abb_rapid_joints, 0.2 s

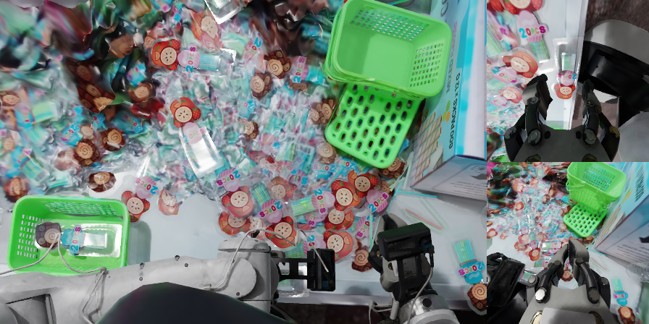R joints -109 -58 84 -117 -68 -15 18, 376 -165 193, 75 52 -41, 57 -82 0, 0. L joints 74 -82 -31 -96 79 -10 -80, 227 -33 62, 8 -19 -98, -93 -37 0, 59. Camera 194 6 1129, 20 8 -98, 37 -93 0
T_ROB_R: MoveAbsJ [-109.3,-57.9,83.7,-116.8,-67.9,-15.1,18.1], vmax, fine, tool0;
T_ROB_R: g_MoveTo 0.0;
T_ROB_L: MoveAbsJ [74.1,-82.0,-31.3,-96.0,78.9,-10.3,-79.8], vmax, fine, tool0;
T_ROB_L: g_MoveTo 58.9;

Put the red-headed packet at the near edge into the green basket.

T_ROB_L: MoveAbsJ [73.1,-82.7,-30.4,-94.7,78.7,-9.7,-79.4], vmax, fine, tool0;
T_ROB_L: g_MoveTo 59.5;
